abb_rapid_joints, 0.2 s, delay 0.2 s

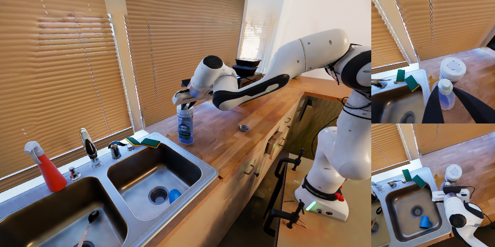R joints 13 2 -2 -112 -35 140 108, 679 79 506, 56 -29 -77, -46 -89 0, 33. Camera 250 736 855, 48 -73 -49, -84 -54 -1
MoveAbsJ [13.1,1.6,-1.6,-111.8,-35.2,139.6,108.5], vmax, fine, tool0;
g_MoveTo 33.2;

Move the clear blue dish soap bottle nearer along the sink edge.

MoveAbsJ [13.1,1.8,-1.6,-112.4,-35.6,140.5,108.9], vmax, fine, tool0;
g_MoveTo 22.4;
